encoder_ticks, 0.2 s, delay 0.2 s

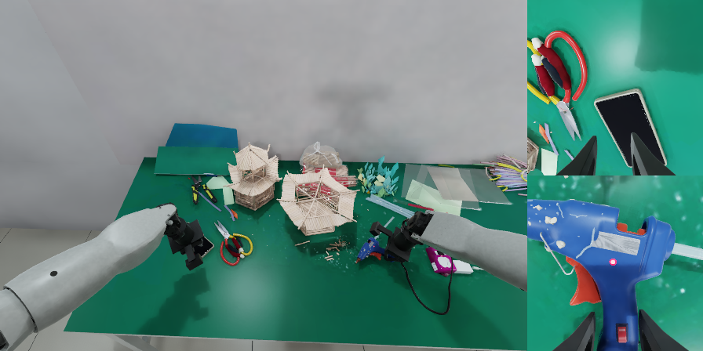R joints -55 -48 96 61 -36 -30 35, 588 -381 47, 7 13 -99, 84 -55 -1, 35. L joints 38 50 -66 -81 -46 -29 50, 581 283 122, 15 -17 -97, -44 87 -22, 27. Torso joints -133. Base. Camera 159 59 909, 69 0 -73, 0 -100 0
1426,1498,3136,2745,1639,1712,2452,35,2484,2621,1298,1128,1519,1717,2612,27,-133,0,0,2048

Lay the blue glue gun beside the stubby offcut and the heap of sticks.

1427,1521,3113,2762,1796,1785,2533,0,2484,2621,1298,1128,1519,1717,2612,28,-133,0,0,2048
